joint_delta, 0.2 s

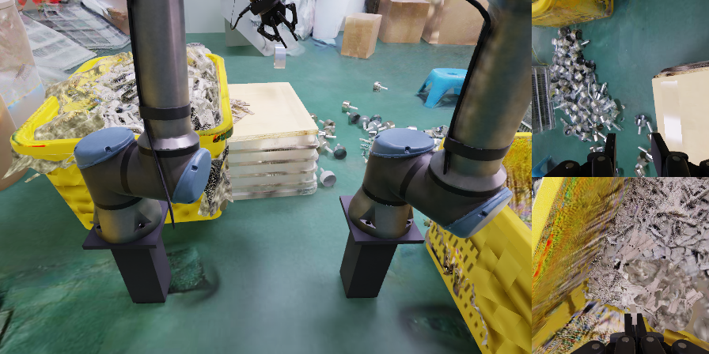R joints -150 -81 -119 -71 91 4, 83 -716 473, 0 -1 -100, -91 -42 1, 3. L joints -104 -100 -94 -66 55 163, 505 -114 582, -2 -57 -82, 0 82 -57, 35. Camera -561 5 844, 80 -4 -60, -4 -100 1

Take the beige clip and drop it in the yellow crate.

R500422441635500500497 L500500500500500500501
